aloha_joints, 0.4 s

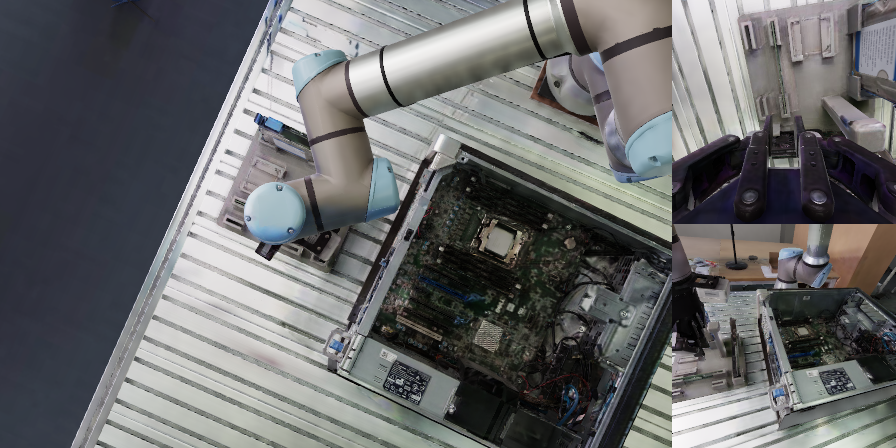R joints 38 -74 100 -116 -91 47, 455 -371 150, 0 0 -100, -99 14 0, 22. Camera 481 -278 1494, -4 -2 -100, -40 92 0
[0.662, -1.285, 1.738, -2.033, -1.582, 0.818, 0.25]

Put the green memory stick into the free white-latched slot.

[0.639, -1.219, 1.724, -2.086, -1.582, 0.684, 0.25]
